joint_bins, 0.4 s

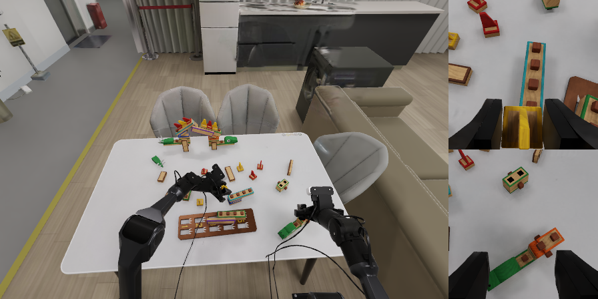R joints -3 55 -46 0 43 0, 270 -304 233, 67 -4 -74, -4 -100 1, 50. L joints -22 118 -87 -54 39 79, 435 -9 124, 29 -67 -69, -92 -40 0, 30. Camera -68 23 907, 69 -3 -72, -5 -100 0

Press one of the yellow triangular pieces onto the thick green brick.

128 128 128 128 128 128 160 118 127 119 133 163 147 0
